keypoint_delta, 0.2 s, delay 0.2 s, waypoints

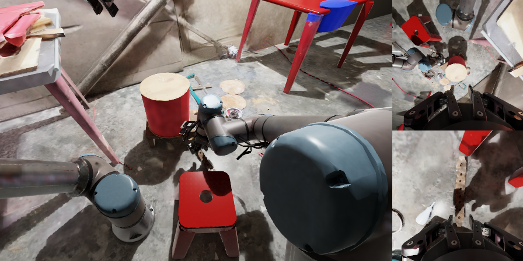R 22 689 518, -9 99 13, -84 0 -54, 47. L -216 131 520, 19 88 43, -91 0 41, 40. Camera 733, 0 73 68, 100 0 0

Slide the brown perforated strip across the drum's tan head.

R501504498499500496506500501 L500500500504500498496500502
